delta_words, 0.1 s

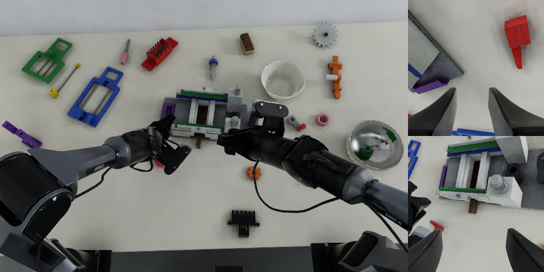R 60 659 277, -44 75 50, 88 47 6, 61. L -153 774 328, -11 89 44, -67 26 -70, 31. Camera 830, -2 92 40, 100 2 0

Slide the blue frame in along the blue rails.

R close 1 L left 40 up 7 away 14 tipnear 2 ccw 21 tipright 11 close 1
